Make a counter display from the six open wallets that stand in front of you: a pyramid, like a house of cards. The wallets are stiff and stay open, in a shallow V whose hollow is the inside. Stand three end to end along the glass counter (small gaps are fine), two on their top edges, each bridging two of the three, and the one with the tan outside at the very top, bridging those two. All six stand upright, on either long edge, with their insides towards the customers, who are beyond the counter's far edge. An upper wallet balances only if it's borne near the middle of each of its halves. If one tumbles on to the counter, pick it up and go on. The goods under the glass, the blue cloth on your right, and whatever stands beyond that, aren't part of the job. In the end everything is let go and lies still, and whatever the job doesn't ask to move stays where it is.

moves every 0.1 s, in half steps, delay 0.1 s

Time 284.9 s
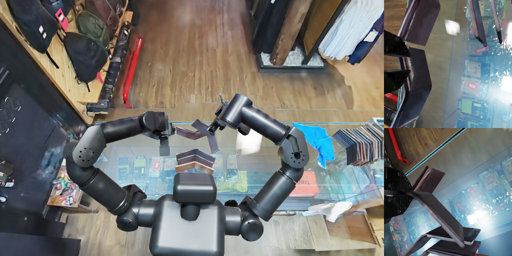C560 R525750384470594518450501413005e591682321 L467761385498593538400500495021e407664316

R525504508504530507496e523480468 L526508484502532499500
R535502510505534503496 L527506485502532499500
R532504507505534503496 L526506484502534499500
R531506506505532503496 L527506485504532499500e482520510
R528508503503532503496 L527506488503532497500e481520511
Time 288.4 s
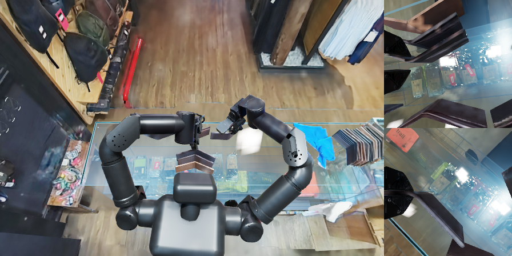C560 R558768391505600506435499576005e596681316 L507764367515599498523499597021e434670334

R507510499497514503496 L511508488499512506500
R506508501497514503496 L511506491501512504500
R504508499497512503496 L509504492501512504500
R506508501497512503496 L509506492499510506500
R503506500497510503496 L508504491499508506500e512512511
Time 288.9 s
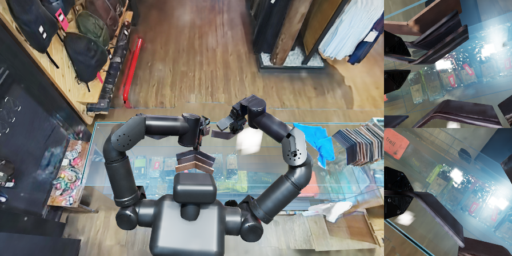C560 R560770392503600503446499584005e596682317 L509765365510599497534500594021e438670335

R504506502497508503496 L508504494501508504500e506514513
R503506500498506501496 L508506491498506501500
R502506499498508501496 L504508492498506501500
R500506497498508501496 L504506492500506503500
R500504500498506501496 L505506491498508504500
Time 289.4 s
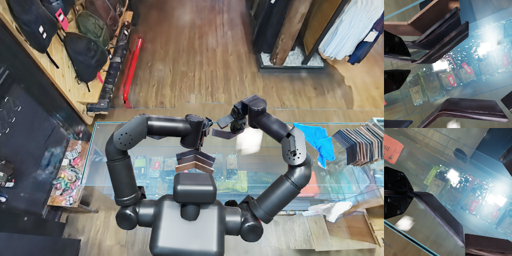C560 R561771392502600502453500588005e596682317 L511765365508600498538499592021e439672337

R500506500498506501496 L505506493500508503500e506512511
R501506502498506501496 L505506496500506503500e503514513
R500506500498506501496 L504508489497506503500
R500504500500506503496 L505506491500506503500
R500504500500506503496 L506504492500506503500
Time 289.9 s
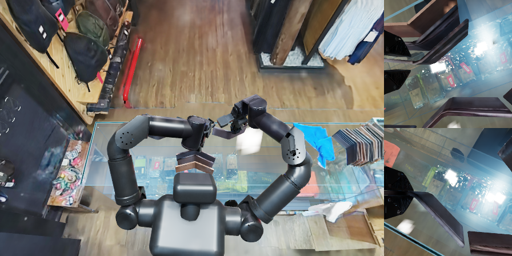C560 R561771393501600501457500590005e596682317 L511766364506600498543500591021e440673338

R502506499497508503496 L505504493500506503500
R503506500497508503496 L505504496500506503500e503512510
R503506500498506501496 L505504496500506503500e502514512
L505506491
L501506494
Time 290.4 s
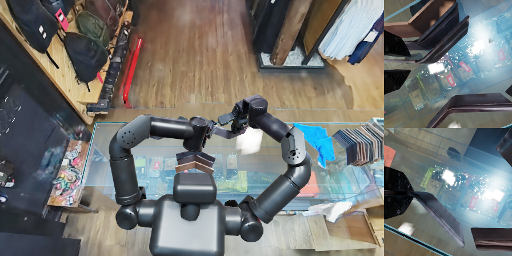C560 R562772393500600501462499593005e596683318 L513766364504600498547500588021e442674339

R497502497 L499504496
R497502497 L499504496
L499504496
L499504496
L499504496
L499504496
L500502497
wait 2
R492506499 L499512498
R486512499 L497524500
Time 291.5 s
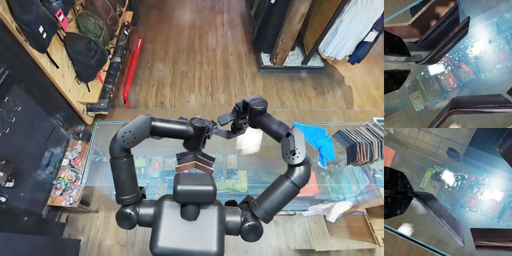C560 R561773393500600500463500593005e596683318 L513767364504600498547500588021e442675339

R487514500 L497526500
R494514499 L497522500
R497510500 L499520498
R500504500 L497522497
L499522498e498524517
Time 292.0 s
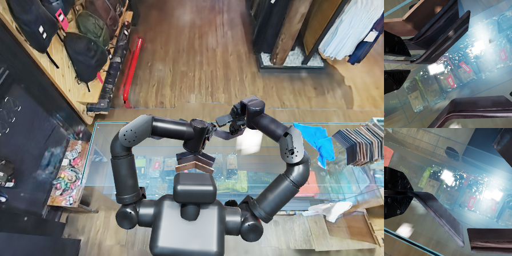C560 R560775393499600500462500593005e595684319 L513772364504600498547500588021e442678341

L499520498e498526517
R500504500500500500524 L501518494
R500504500500500500524 L499514498
R500502500500500500520 L500506500500500500480
R501500502500500500507 L498502501501500502480
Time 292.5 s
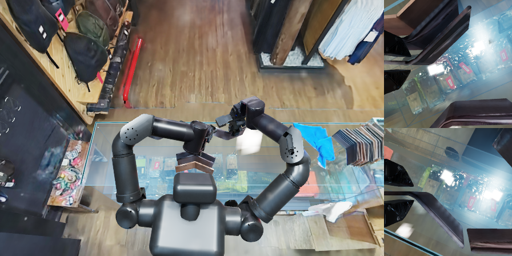C560 R559775393499600500462500593024e595684319 L513775363503600498547500588018e442681343

L498502501501500502486
hold
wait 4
R500490500 L498484501
R500480500 L498468501
R498462501 L499436514e487476485
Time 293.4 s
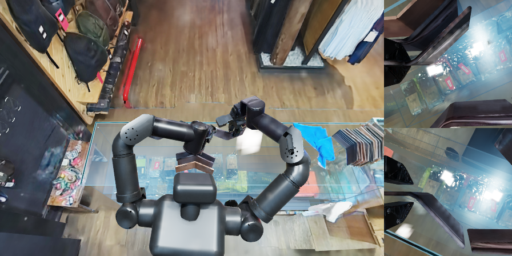C560 R560774393500600499462500593027e595683318 L512773363502600497547501588005e442679342

R498448501 L500410526e482468478
R498438504 L500396534
R498434504 L498390538
R498446504 L495410535
R498458504 L496432529
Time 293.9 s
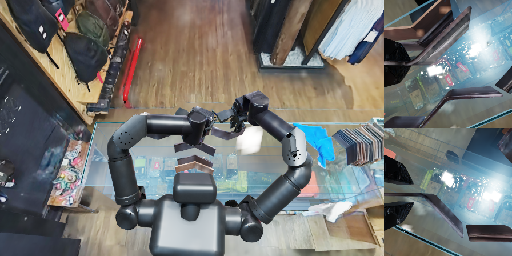C560 R560761393500600500462500593027e595680316 L511751369502600498548501588005e440673337

R498478501 L497464515
R497490503 L501484507
L501494502
L501496502
L501496502
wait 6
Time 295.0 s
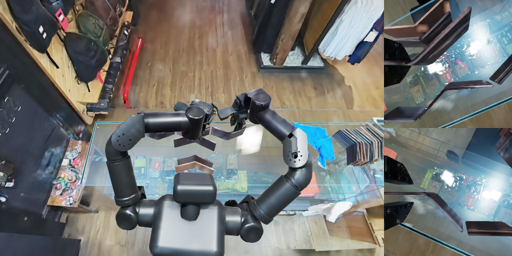C560 R560759393499600500462500593027e595678315 L511747371503600498547500588005e438671336

hold
R492500494502486499493 L492500506498488494496
R483502486502472496493 L485500513495474488496
R478502482503468495494 L480500519494468487496
R479502484503468495500 L481502518494470487496
R479500484503466495500 L481502518496470485496
R479502484503468497500 L480502517497470487496
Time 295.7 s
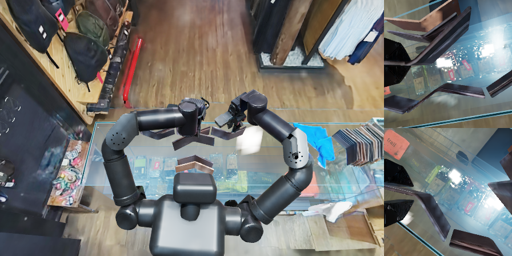C560 R555759390504600503441500580021e595678315 L507746375513599497526500596005e434673337

R478502482503468497500 L481502518497470487496
R479502484505468496500 L483502517497470487496
R476502484505466496500 L481502518498468486496
R478502482505466496500 L481502518498468486496
R479502484506468498500e510508497 L480502517498470486496e465506495
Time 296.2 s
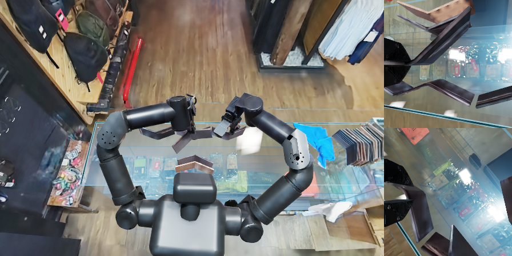C560 R549759385507599508418501557021e595678314 L502746380526597502496499600005e425677339

R477500485506468498500e512508498 L480502517500470484496e465498490
R475504482504468499500 L477498522503468487496
R473506483506466498500 L477496522503466487496
R476506484507468499500 L478498518503466487496
R476504484507468499500 L477500516504466489496e467488478
